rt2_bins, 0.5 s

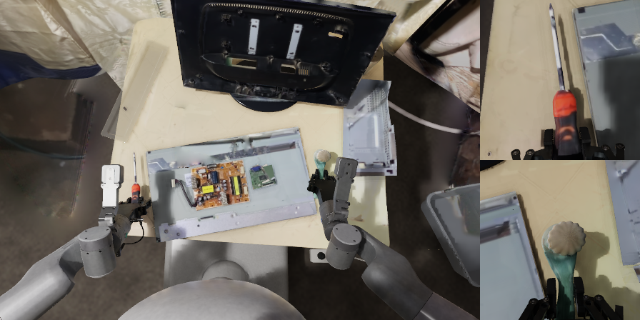R 330 -273 59, 72 -5 -70, -8 -100 -1, 17. L 253 240 54, 46 3 -89, 7 -100 0, 26. Camera 187 -34 938, 20 -1 -98, 0 -100 1

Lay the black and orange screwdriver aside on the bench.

0 122 106 112 127 129 138 255 128 144 115 129 130 132 255
